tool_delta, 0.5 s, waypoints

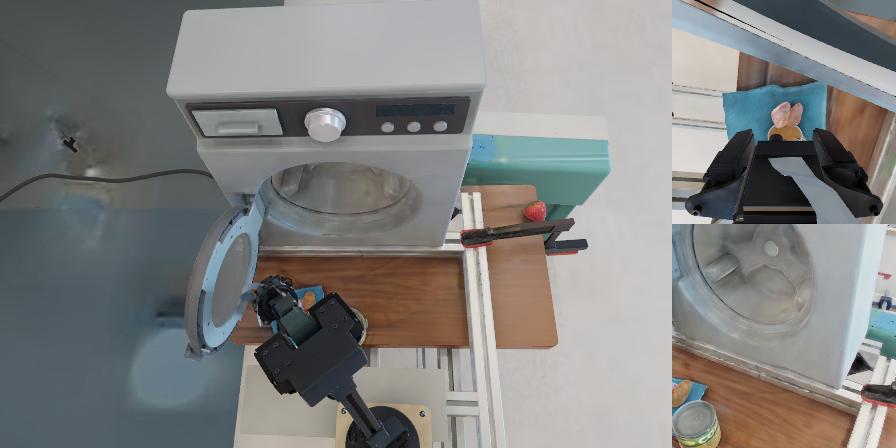R -162 859 226, -5 99 10, -12 -11 99, 48. Camera 923, -8 91 41, 100 9 0

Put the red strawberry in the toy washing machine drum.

R325515433490489554500
